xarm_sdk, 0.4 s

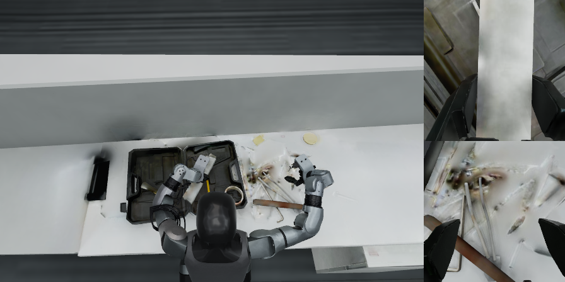R 311 -334 167, 46 30 -84, 50 -87 -4, 82. L 332 71 70, 38 -19 -90, -41 -91 2, 49. Camera -117 32 1144, 51 0 -86, 2 -100 2
right.set_servo_cartesian([310.7, -334.1, 166.5, -177.0, -33.2, 28.1])
right.set_gripper_position(850)
left.set_servo_cartesian([331.6, 71.1, 69.9, 178.4, -25.3, -23.3])
left.set_gripper_position(509)

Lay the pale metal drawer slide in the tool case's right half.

right.set_servo_cartesian([310.7, -334.1, 166.6, -177.0, -33.2, 28.2])
left.set_servo_cartesian([365.7, 40.9, 80.1, 179.6, -27.3, -4.8])
left.set_gripper_position(57)
